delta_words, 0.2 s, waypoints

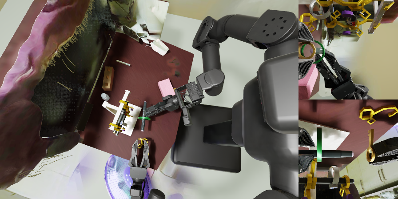R -15 741 127, -84 46 -29, -49 -87 4, 14. L -38 744 -10, 9 -14 99, 100 2 -9, 32. Camera 859, 0 97 26, 100 0 0

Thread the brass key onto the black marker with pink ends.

R right 1 up 1 tipaway 0 close 14 L right 2 down 1 away 16 tipaway 0 close 32
